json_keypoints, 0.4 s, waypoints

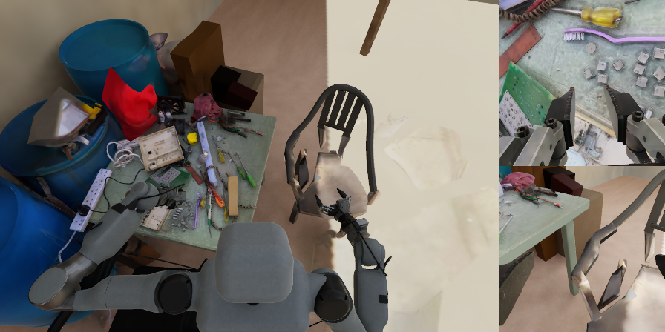R 420 -313 181, 92 30 -27, 31 -95 2, 100. L 418 334 104, 39 -14 -91, -92 -17 -36, 25. Camera -97 -3 1207, 53 2 -85, 1 -100 -1
{"right": {"points": [310.1, -348.0, 213.6, 401.1, -255.3, 179.7, 438.8, -369.7, 182.1]}, "left": {"points": [371.4, 351.0, 213.5, 397.1, 330.6, 95.8, 438.7, 338.3, 112.3]}}

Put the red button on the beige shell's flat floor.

{"left": {"points": [454.9, 298.7, 166.1, 432.7, 295.7, 46.2, 476.8, 302.2, 46.1]}}
